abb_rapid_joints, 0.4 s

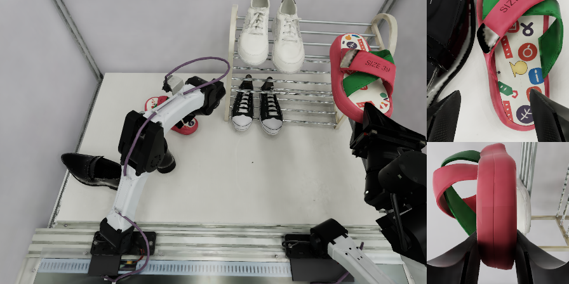R joints 25 29 59 -32 45 91, 210 -310 433, 94 -34 0, 0 0 -100, 28. L joints -34 133 118 -78 -56 -91, 438 163 119, 43 70 -57, 84 -55 -3, 63. Camera -119 15 861, 51 1 -86, 2 -100 -1
T_ROB_R: MoveAbsJ [25.4,28.6,59.2,-31.5,45.5,90.9], vmax, fine, tool0;
T_ROB_R: g_MoveTo 28.1;
T_ROB_L: MoveAbsJ [-34.0,133.4,118.2,-78.4,-55.7,-90.9], vmax, fine, tool0;
T_ROB_L: g_MoveTo 62.9;

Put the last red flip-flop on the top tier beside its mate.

T_ROB_R: MoveAbsJ [25.4,28.6,59.2,-31.7,45.5,90.9], vmax, fine, tool0;
T_ROB_R: g_MoveTo 0.0;
T_ROB_L: MoveAbsJ [-33.9,134.4,117.8,-77.3,-61.5,-92.3], vmax, fine, tool0;
T_ROB_L: g_MoveTo 63.5;
